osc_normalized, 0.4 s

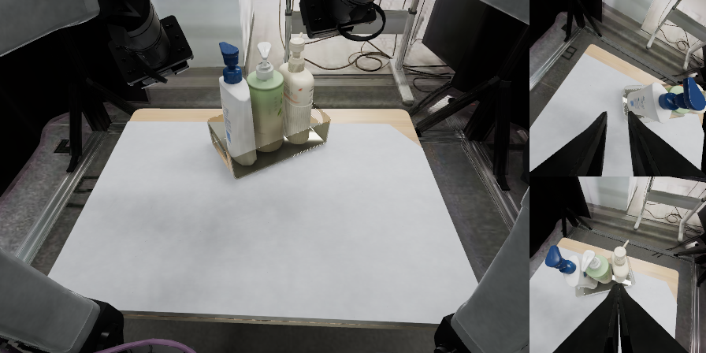R 456 -58 310, 68 25 -69, 35 -94 0, 0. L 398 194 263, 62 12 -77, 42 -89 20, 26. Camera -77 -2 543, 66 5 -75, 4 -100 -3

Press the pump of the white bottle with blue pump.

[-0.030, 0.533, -0.049, -0.014, 0.031, 0.261, 1.00, 0.155, 0.394, -0.124, -0.204, 0.143, 0.003, 0.45]
